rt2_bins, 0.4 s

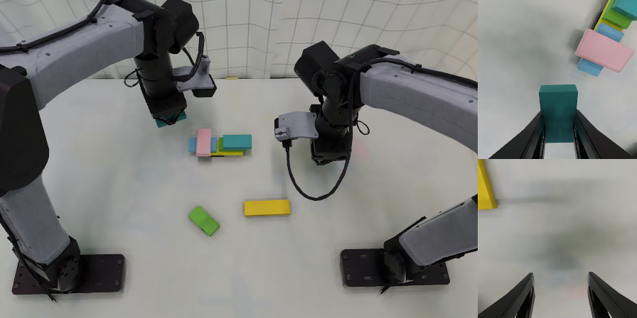R 227 -180 85, 0 0 -100, 100 -2 0, 54. L 302 129 109, 0 1 -100, -92 -38 0, 29. Camera -89 2 716, 43 -2 -90, -2 -100 1

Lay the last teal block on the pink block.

0 118 96 126 126 130 127 112 119 99 124 127 123 78 255
